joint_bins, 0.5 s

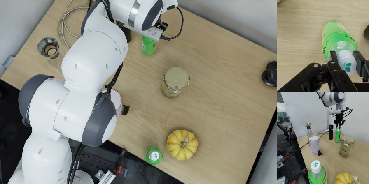R joints -2 30 -3 -94 2 125 0, 676 -58 205, -2 -1 -100, 11 99 -1, 30. Camera 181 -193 1230, 23 8 -97, 35 -94 0

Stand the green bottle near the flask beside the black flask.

128 126 128 124 128 130 128 1
